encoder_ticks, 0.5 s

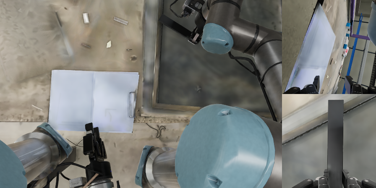R joints 72 -80 118 -128 -90 104, 496 -300 75, -1 -1 -100, 85 -52 -1, 29. L joints -45 -87 147 -81 -58 -92, 162 55 83, 94 19 -30, 24 28 93, 50. Camera 153 -12 863, 16 -12 -98, 0 -99 12
2869,1142,3396,588,1020,3228,29,1536,1062,3716,1129,1385,1004,50

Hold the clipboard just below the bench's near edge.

3053,1080,3507,548,1016,3717,0,1269,1387,3728,1030,1303,1026,50
